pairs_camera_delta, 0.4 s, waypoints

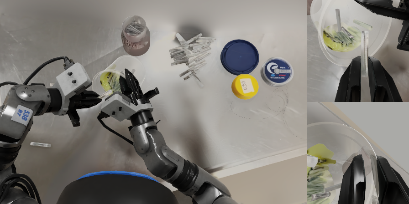R -65 -64 595, -35 -89 30, 74 -46 -50, 10. L -133 -8 596, 64 -4 77, 50 78 -37, 7. Camera 700, 0 -26 -96

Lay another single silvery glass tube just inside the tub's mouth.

R: position x=+0 y=+0 z=+0 rotation rx=+0.0 ry=+0.0 rz=+0.0 grip=-10 | L: position x=+32 y=-5 z=+33 rotation rx=+0.6 ry=-0.8 rz=-0.2 grip=-7
